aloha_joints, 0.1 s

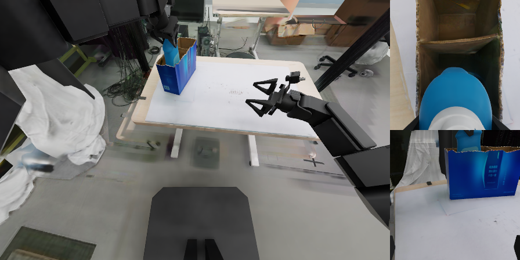R joints -20 41 20 -83 -46 51 6, 572 -190 152, 48 88 -5, 88 -48 -1, 98. L joints 90 -17 -99 49 96 10 -60, 797 132 218, 38 -13 -91, -36 -93 -2, 51. Torso joints 140. Base. Camera 219 26 485, 50 0 -87, 0 -100 -1
[1.573, -0.305, -1.727, 0.854, 1.679, 0.174, -1.041, 0.51, -0.350, 0.707, 0.342, -1.452, -0.811, 0.892, 0.113, 0.98, 0.140, 0.000, 0.000, 0.000]

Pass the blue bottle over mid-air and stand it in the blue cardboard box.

[1.550, -0.305, -1.727, 0.854, 1.677, 0.174, -1.022, 0.09, -0.350, 0.707, 0.342, -1.452, -0.811, 0.892, 0.113, 1.00, 0.140, 0.000, 0.000, -0.001]
